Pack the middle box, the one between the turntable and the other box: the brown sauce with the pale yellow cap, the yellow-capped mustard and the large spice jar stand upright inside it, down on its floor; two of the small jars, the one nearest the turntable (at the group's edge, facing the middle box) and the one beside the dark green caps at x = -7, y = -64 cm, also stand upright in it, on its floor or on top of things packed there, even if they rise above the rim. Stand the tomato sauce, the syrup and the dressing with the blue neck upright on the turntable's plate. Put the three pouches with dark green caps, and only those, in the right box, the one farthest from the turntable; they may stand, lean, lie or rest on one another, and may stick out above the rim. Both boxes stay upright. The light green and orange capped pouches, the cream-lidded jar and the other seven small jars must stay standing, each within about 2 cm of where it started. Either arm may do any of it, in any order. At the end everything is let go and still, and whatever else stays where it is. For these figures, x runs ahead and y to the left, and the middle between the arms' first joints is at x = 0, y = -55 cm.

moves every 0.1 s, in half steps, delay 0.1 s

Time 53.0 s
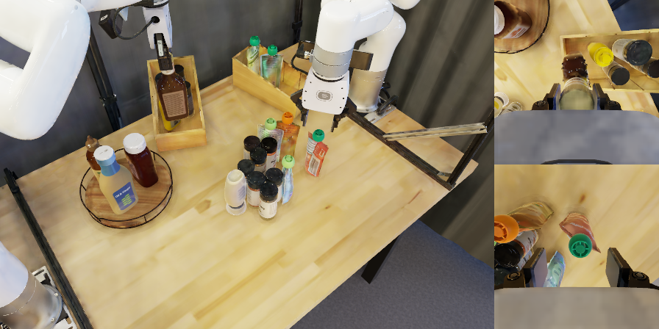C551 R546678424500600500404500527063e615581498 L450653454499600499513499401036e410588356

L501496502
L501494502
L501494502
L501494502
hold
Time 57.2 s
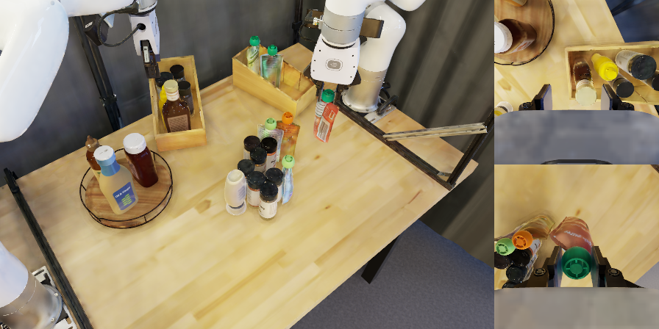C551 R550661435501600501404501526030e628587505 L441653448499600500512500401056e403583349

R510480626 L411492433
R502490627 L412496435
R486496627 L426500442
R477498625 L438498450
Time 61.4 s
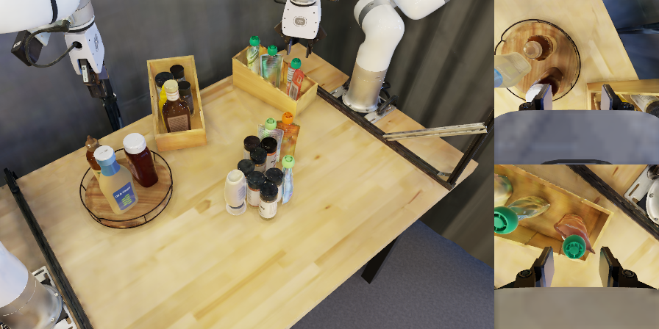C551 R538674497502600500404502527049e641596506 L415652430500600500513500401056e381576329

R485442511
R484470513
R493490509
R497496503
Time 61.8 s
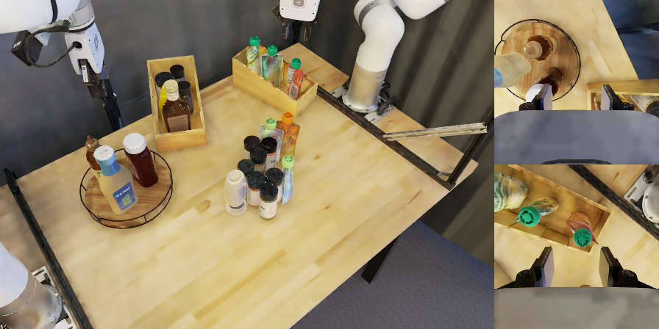C551 R535664499500600500404500526049e641595506 L415652430500600500513500401056e381576329

hold
hold
hold
hold
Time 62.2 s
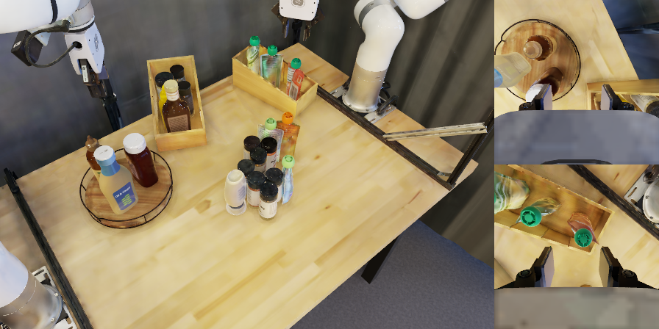C551 R535663499500600500404500526049e641595506 L415652430500600500513500401056e381576329

hold
hold
hold
hold
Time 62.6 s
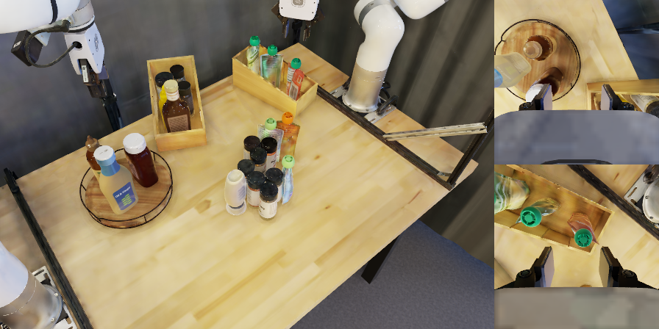C551 R535663499500600500404500527049e641595506 L415652430500600500513500401056e381576329

hold
hold
hold
hold
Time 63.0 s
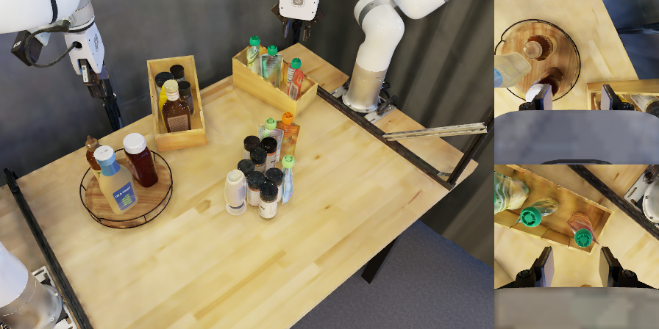C551 R535663499500600500404500527049e640595506 L415652430500600500513500401056e381576329

done
